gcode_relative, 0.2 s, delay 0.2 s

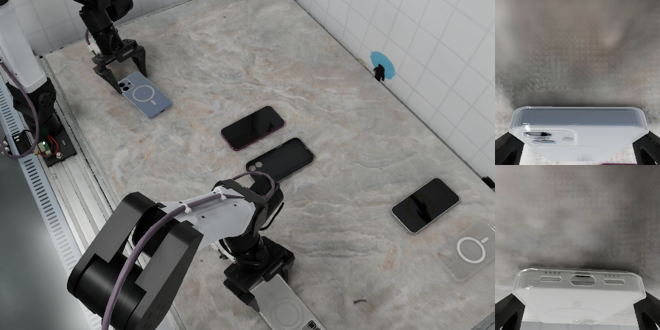R 230 -296 18, 9 -49 -87, 98 20 -1, 77. L 231 332 15, 10 -48 -87, 98 21 0, 75. Camera 69 -465 832, 29 45 -85, 84 -54 0

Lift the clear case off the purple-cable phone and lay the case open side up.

T1 G91 G1 X-0.7 Y-0.5 Z2.4 A0.0 B0.0 C0.0 S71.5
T2 G91 G1 X-0.2 Y0.3 Z1.8 A0.0 B0.0 C0.3 S69.6
